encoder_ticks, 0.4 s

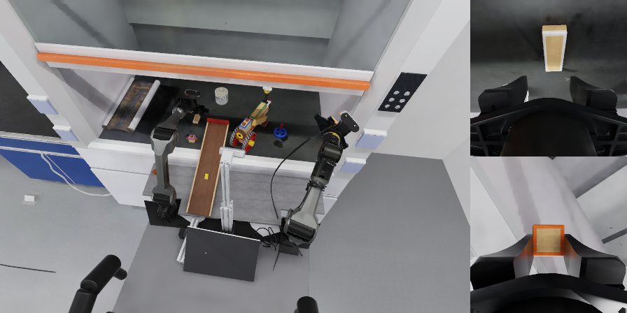R joints -14 55 -83 5 54 30, 261 -349 389, 93 -17 -34, 34 78 53, 31. L joints 0 115 -94 0 36 1, 536 286 73, 61 -1 -79, 3 100 1, 59. Camera -461 -101 1108, 57 10 -82, 17 -98 1
1894,2672,1103,2100,2666,2392,31,2043,3360,981,2043,2460,2059,59

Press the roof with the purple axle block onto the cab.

1894,2672,1103,2100,2666,2392,15,2061,3351,1035,2024,2382,2075,60
